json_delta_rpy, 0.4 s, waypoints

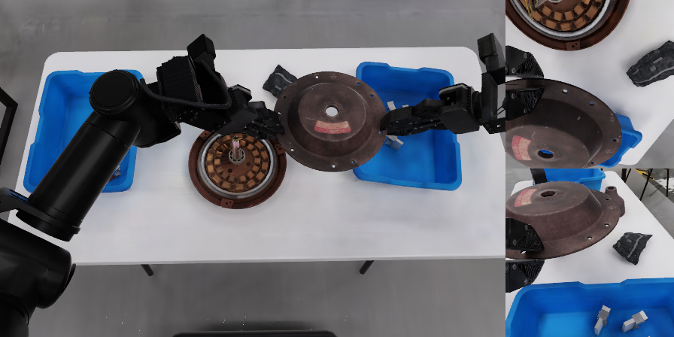R 508 -271 196, 17 67 -73, -16 -71 -69, 10. L 508 -44 186, 13 -62 -78, 17 -76 63, 11. Camera 147 5 864, 38 -1 -93, -1 -100 0

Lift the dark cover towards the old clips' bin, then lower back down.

{"right": {"position": {"x": -3.0, "y": 14.1, "z": 6.8}, "rotation": {"roll": 2.5, "pitch": 0.3, "yaw": 1.7}, "grip": 0.00}, "left": {"position": {"x": -2.2, "y": -23.4, "z": 14.6}, "rotation": {"roll": -2.9, "pitch": -0.6, "yaw": -1.4}, "grip": 0.00}}
